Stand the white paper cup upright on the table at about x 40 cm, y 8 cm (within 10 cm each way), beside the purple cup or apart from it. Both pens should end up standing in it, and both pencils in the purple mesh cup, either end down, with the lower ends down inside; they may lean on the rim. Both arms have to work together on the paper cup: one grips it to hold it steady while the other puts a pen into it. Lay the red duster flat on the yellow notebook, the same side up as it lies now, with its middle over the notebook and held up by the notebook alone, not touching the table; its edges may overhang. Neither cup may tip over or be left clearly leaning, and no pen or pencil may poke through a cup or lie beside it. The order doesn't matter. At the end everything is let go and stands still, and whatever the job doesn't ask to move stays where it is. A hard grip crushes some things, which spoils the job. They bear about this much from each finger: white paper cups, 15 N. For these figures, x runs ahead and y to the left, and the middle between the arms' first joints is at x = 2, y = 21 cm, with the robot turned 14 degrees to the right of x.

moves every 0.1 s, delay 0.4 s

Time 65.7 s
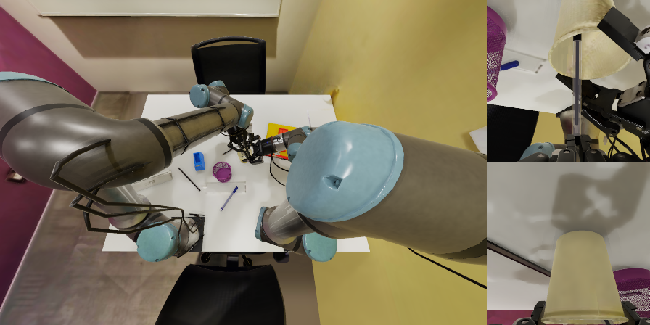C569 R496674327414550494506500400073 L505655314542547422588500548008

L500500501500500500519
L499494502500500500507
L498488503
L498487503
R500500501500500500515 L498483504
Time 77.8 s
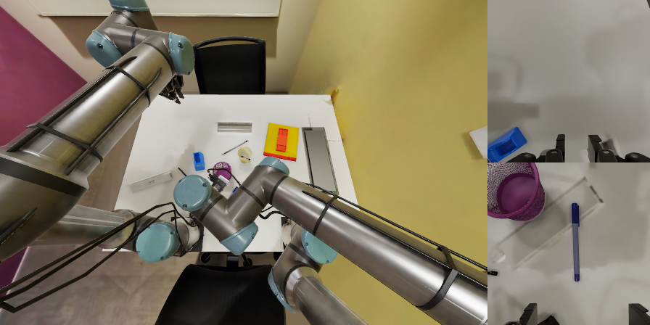C569 R471658260500600498582499443088 L431628371500600500537500593026

hold
hold
hold
hold
hold
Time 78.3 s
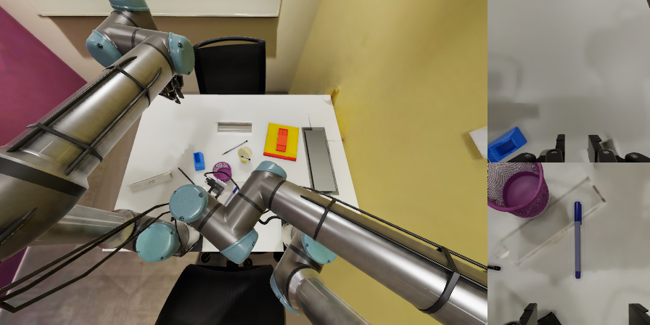C569 R471658259500600500583500444088 L431628371500600500537500593026

hold
R501505501500500500460
R501510501500500500460
R501515501500500500460
R501519502
R501521502500500500460
R501523502500500500468
R502524502500500500479
R502521502500501500479
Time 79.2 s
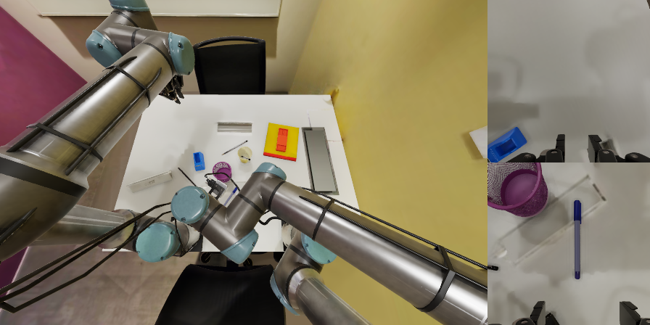C569 R471660259500600500583500444067 L431628371500600500537500593026

R502521502500501500489
R502520502
R501521502
R501521502
R501522502
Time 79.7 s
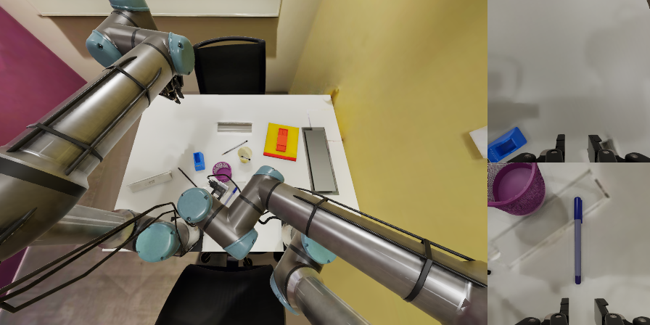C569 R471666259500600500583501444027 L431628371500600500537500593026

R501523502
R502524502
R502522502
R502521502
R502521502
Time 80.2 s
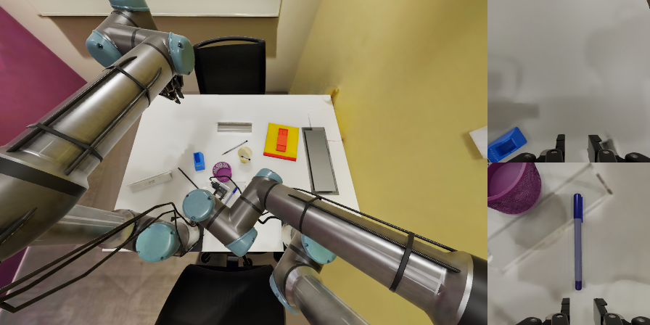C569 R472673260500600500582501443027 L431628371500600500537500593026

R502522502
R502523503
R502519503
R503519504
R503519505
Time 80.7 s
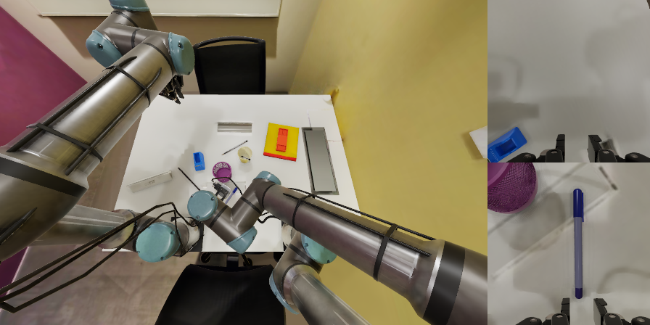C569 R472680260500600500582501443027 L431628371500600500537500593026

R503518505
R503517505
R503516504
R502513504
R502510503
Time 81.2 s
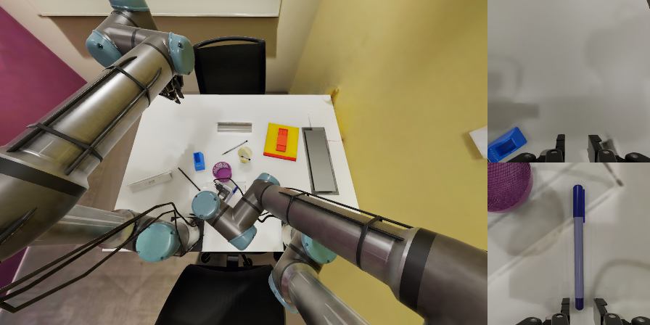C569 R473686261500600500582501443027 L431628371500600500537500593026

R501507503499500500474
R501504502499500500474
R501502501499500500474
hold
R500501500500500500487
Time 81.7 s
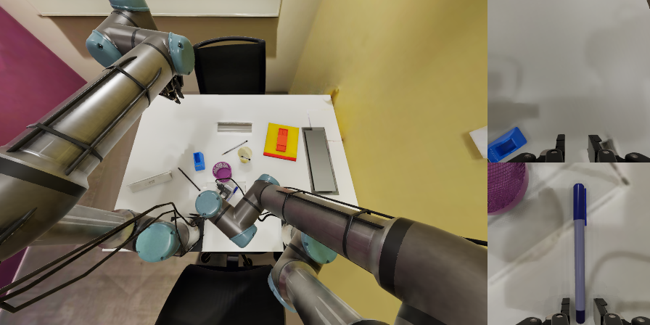C569 R474690262500600500582501443027 L431628371500600500537500593026

R500501500500500499493
R500495500500500499493
R500489500500500499493
R501485500
R499479501
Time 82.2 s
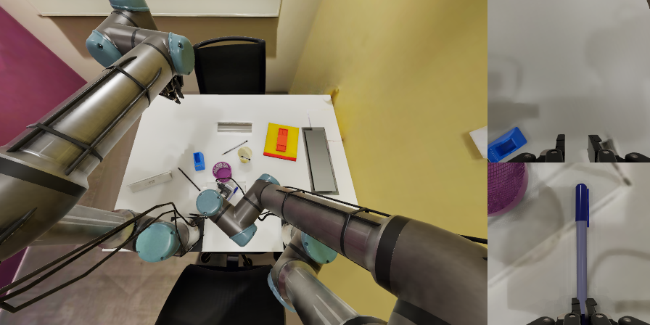C569 R474690262500600500582500443008 L431628371500600500537500593026

R499477501
R499477501
R499476501
R499476501
R499477501
R499476501
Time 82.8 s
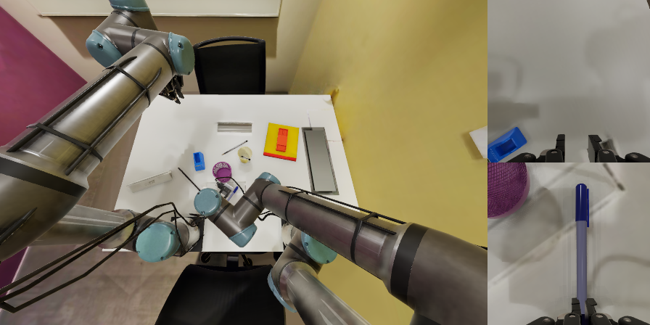C569 R474685262501600500582499443008 L431628371500600500537500593026

R499476501
R499477501
R499476500
R499476500
R499477500
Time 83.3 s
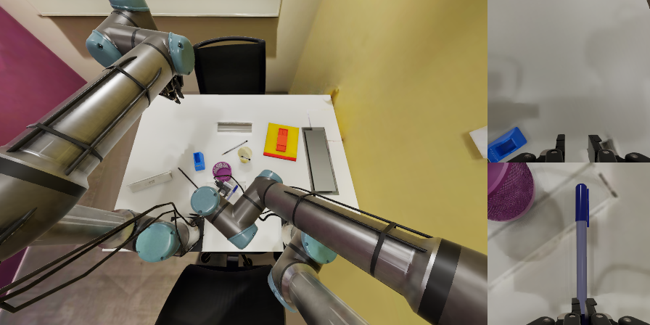C569 R474679262501600500582499443008 L431628371500600500537500593026

R499476500
R500476501
R500477501
R500476501
R499475501
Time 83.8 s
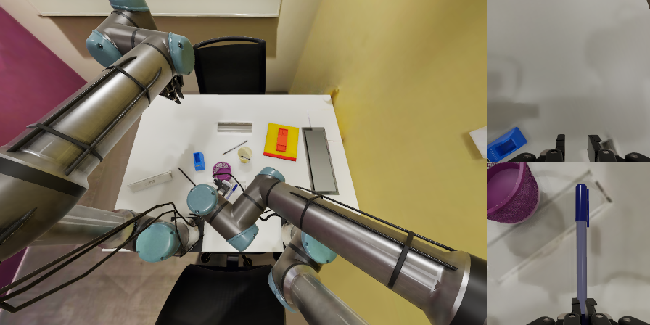C569 R474672262501600500582499443008 L431628371500600500537500593026

R499476501
R499476501
R499476501
R500477501
R500476501
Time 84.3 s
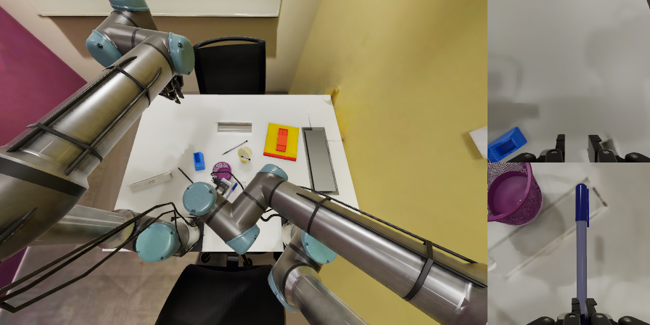C569 R474665262501600500582499443008 L431628371500600500537500593026

R500475501
R500476501
R499476501
R499476501
R499477501
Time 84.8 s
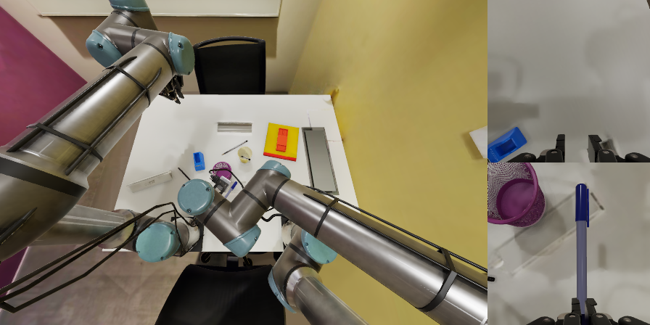C569 R474659262501600500582499443008 L431628371500600500537500593026

R500482500
R500487500
R500492500
R500495500
R499497501
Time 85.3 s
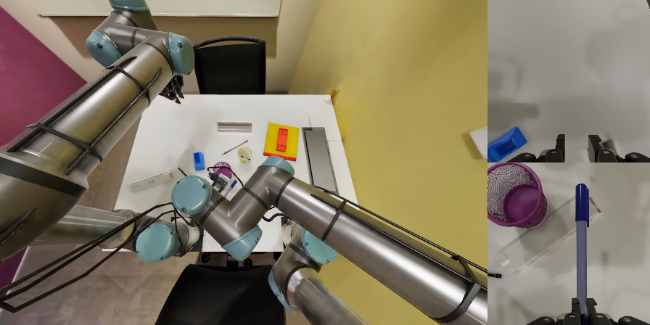C569 R474652262501600500582499443008 L431628371500600500537500593026

R499498501
hold
hold
hold
hold
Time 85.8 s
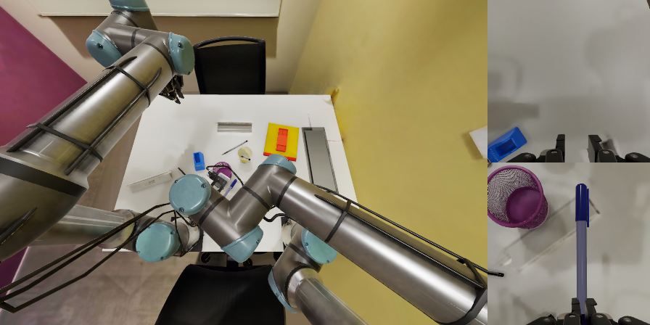C569 R474651262500600500582499443008 L431628371500600500537500593026

R500502501499500501493
R500504504494502501493
R500507509488504503493
R500510516481508505493
R498509524474512509493
R496506534469516514493
R493501546465520520493
R492493560465524527492
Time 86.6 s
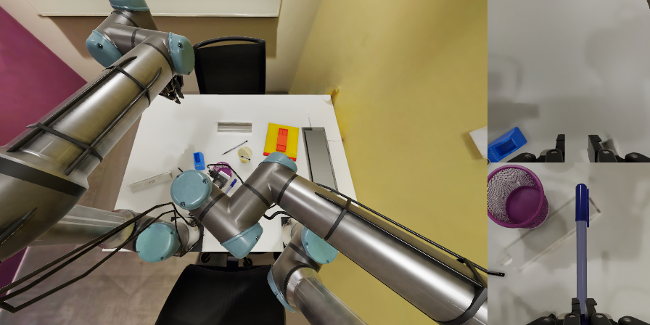C569 R474651264499600494581497442008 L431628371500600500537500593026

R493485576466529533493
R497476592470533538493
R504469606475536541493
R513464615481538541493
R523463618487538539493
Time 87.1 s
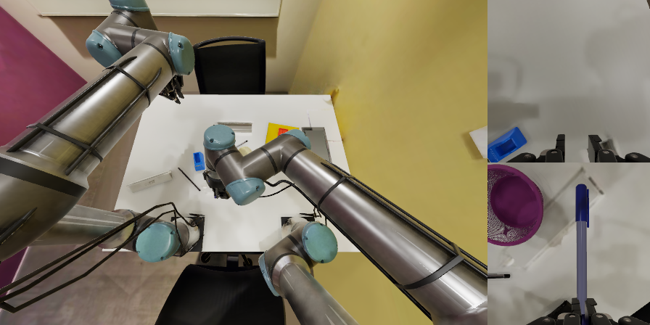C569 R472652276477590463570489430008 L431628371500600500537500593026

R531465612492536535493
R534470598496532529493
R530477575498524521493
R522485550499516514493
R514491529500510508493
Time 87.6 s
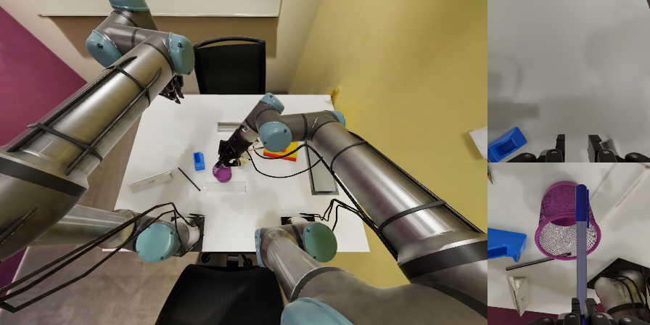C569 R475643307431562463543495410008 L431628371500600500537500593026

R508495515500505504493
R504498508500503502493
R502499504
R501500502
hold
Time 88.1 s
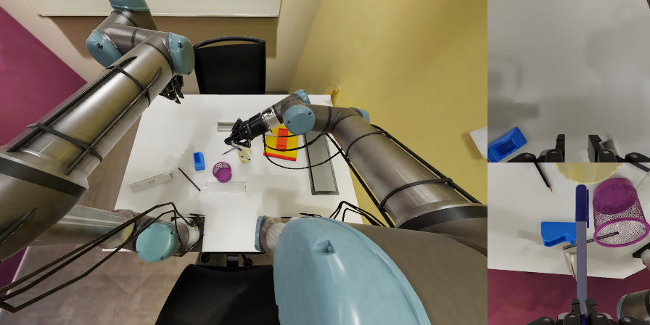C569 R482637325415548478525500403008 L431628371500600500537500593026

hold
hold
hold
hold
hold
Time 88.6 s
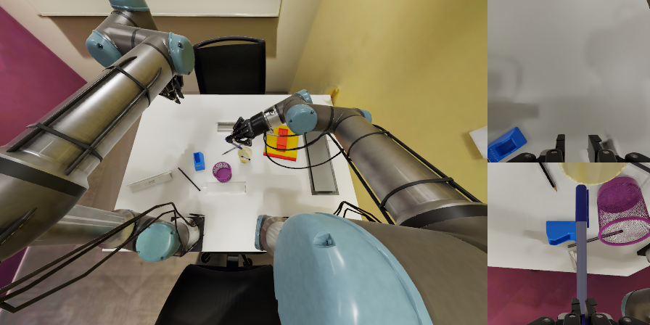C569 R482637326414547479523500403008 L431628371500600500537500593026

hold
R500506499
R499512499
R499513499
R500517499
R501519499
R502517500
R503519500
R504520501
R504518501
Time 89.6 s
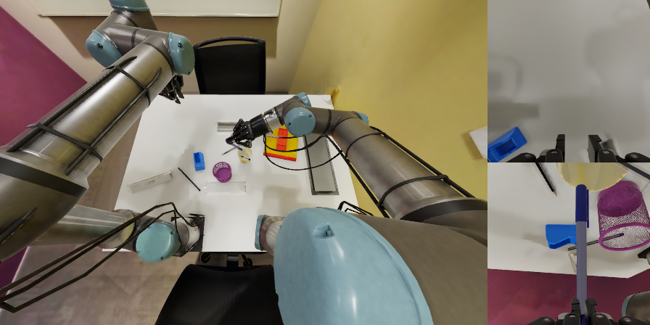C569 R482641326414547479523500403008 L431628371500600500537500593026

R505519501
R506520502
R506517502
R507518502
R508519502
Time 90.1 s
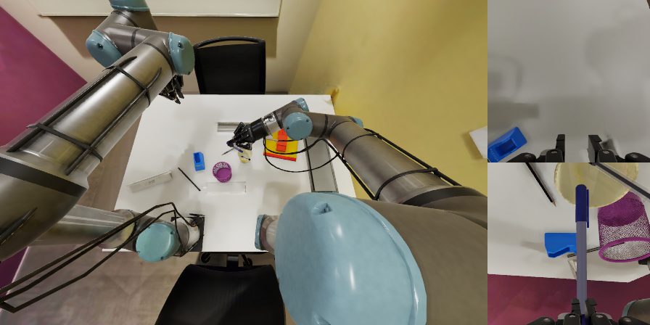C569 R483646326414547479523500403008 L431628371500600500537500593026

R507517502
R508518502
R509519502
R508517502
R509517502
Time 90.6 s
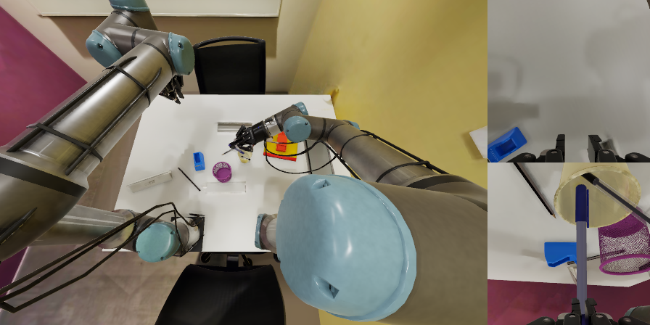C569 R485652326414547479523500403008 L431628371500600500537500593026

R509517502
R508517502
R506513502
R505509502
R503505501500500500519
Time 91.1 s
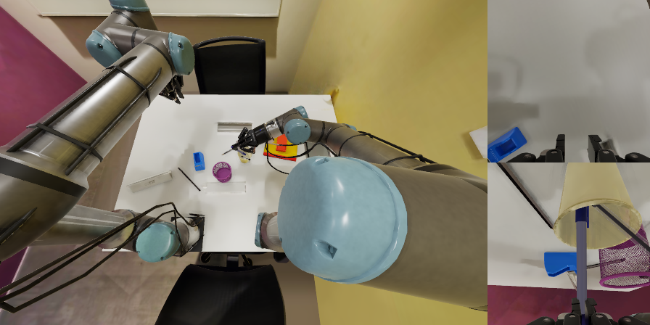C569 R487657327414547479523500403008 L431628371500600500537500593026

R502502501500500500519
R501501501500500500519
R501500500500500500519
R502494501500500500510
R504488501
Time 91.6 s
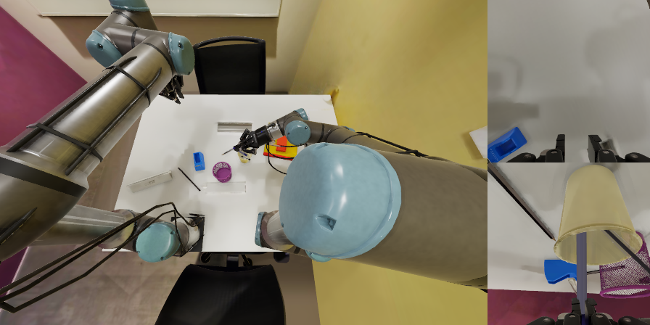C569 R489660327414547479523500403008 L431628371500600500537500593026

R504487501
R505483502
R505481502
R505483502
R505481502
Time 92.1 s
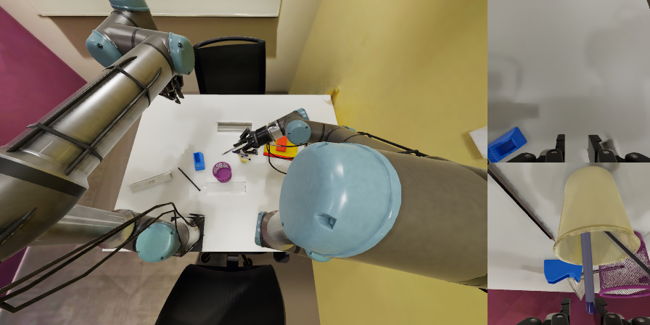C569 R489659327414547479523500403027 L431628371500600500537500593026

R506480502
R505482502
R503486501
R502491501
R501495501
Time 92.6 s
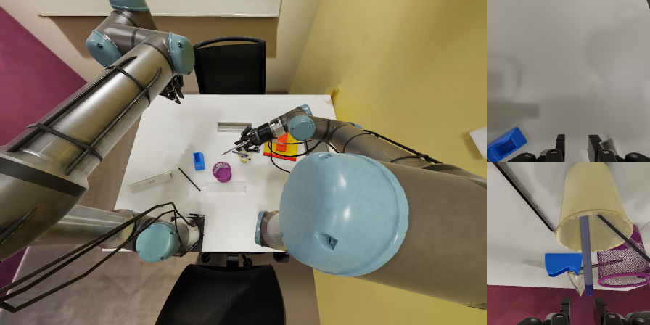C569 R491654328414547479523500403027 L431628371500600500537500593026

R500497501
R500498501
hold
hold
hold
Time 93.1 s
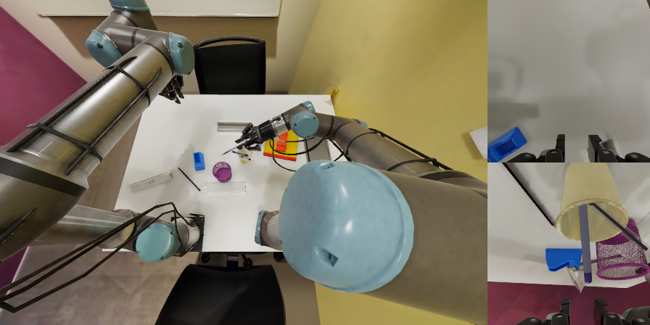C569 R492651328414547479523500403027 L431628371500600500537500593026

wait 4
L499503498499497499500
L497506497498493499500
L494511494496488499500
L491517491495483498500
L488522488493478498500
L485527484492473498500
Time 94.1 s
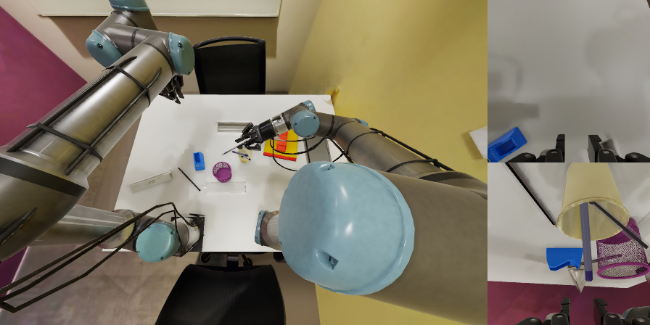C569 R492651328414547479523500403027 L431628371500600500536500593026

L483531481490468499500
L482534478488464499500
L480537476487460500500
L479539473485456500500
L479541470484453501500
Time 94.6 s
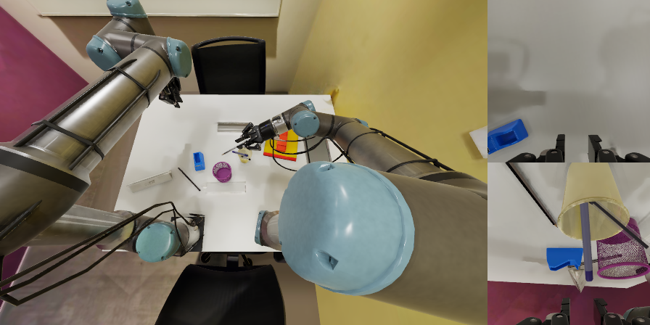C569 R492651328414547479523500403027 L428634368502600494515506599026

L478542468483451502500
L478542465481449503500
L479542464480447504500
L480541462479446505500
L481540460478445506500
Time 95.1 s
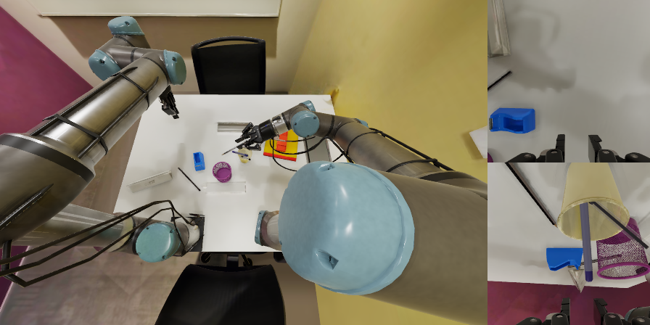C569 R492651328414547479523500403027 L422643361507598483476518595026

L482539459477445506500
L483537459476445507500
L484536459475445508500
L486534459474447509500
L488532459473448509500
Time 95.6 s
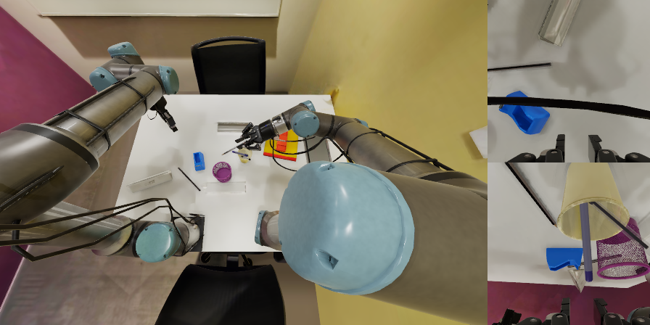C569 R492651328414547479523500403027 L415657349518593468426534558026

L490529460473450510500
L491527462473453510500
L492524464473455510500
L494522466474458509500
L495519468475462509500
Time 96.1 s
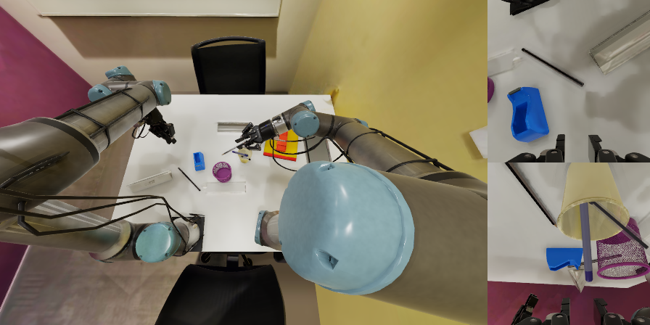C569 R492651328414547479523500403027 L411666338529586459406535506026

L496517471477465508500
L497515474479469507500
L498513478481473507500
L499510481484478506500
L499508485487483504500
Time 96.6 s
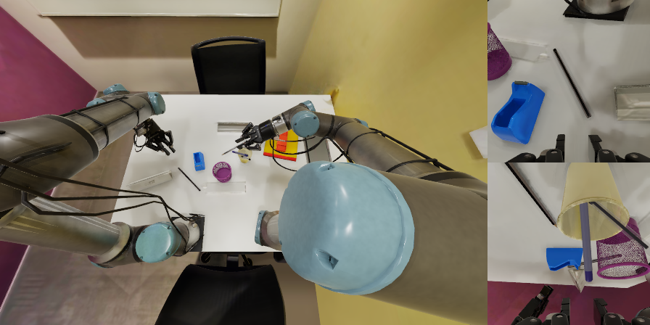C569 R492651328414547479523500403027 L409674327542577453414518452026

L499506489490488503500
L500504493494492502500
L500502496496495501500
L500501497498497500500
hold
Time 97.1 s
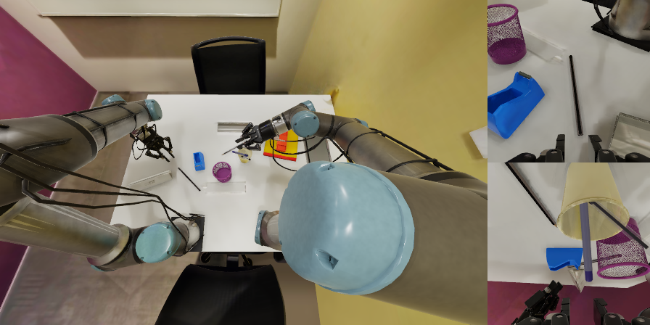C569 R492651328414547479523500403027 L408677321550572451428503431026

hold
hold
hold
hold
hold
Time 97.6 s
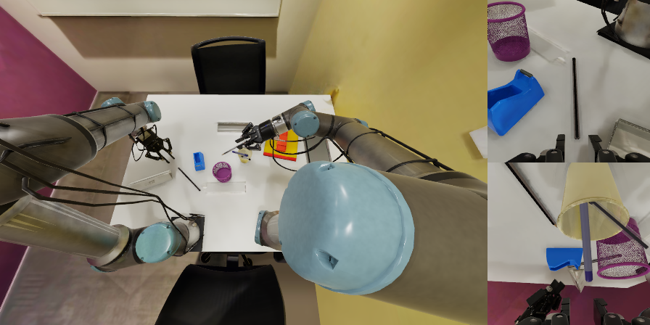C569 R492651328414547479523500403027 L408677320551571451431500428026

hold
L504504498
L507508494
L509509493
L511511491
L512512490
L512510491
L512511490
L513512490
L512511491
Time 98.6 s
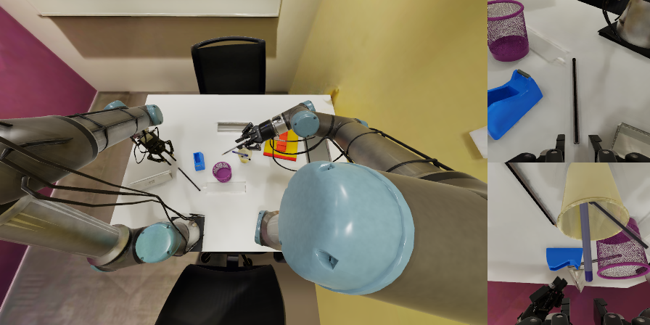C569 R492651328414547479523500403027 L410680318552570451431500428026

L512511490
L513512489
L511511490
L509511492
L507511494
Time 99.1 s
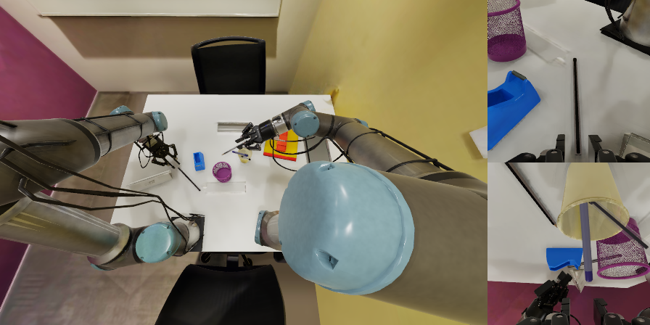C569 R492651328414547479523500403027 L414684315552570451431500428026

L505510497
L504509498
L503506499500501501474
L502504499500501501474
L501502500500501500474
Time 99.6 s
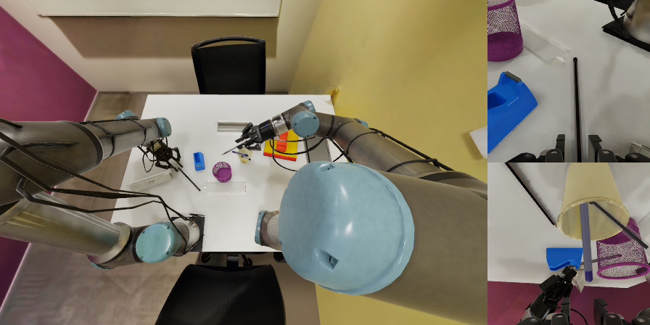C569 R492651328414547479523500403027 L417687312551570451431500428026

hold
L500500500500500500489
L500500500500500500494
L500494500500500500494
L500488500500500500494
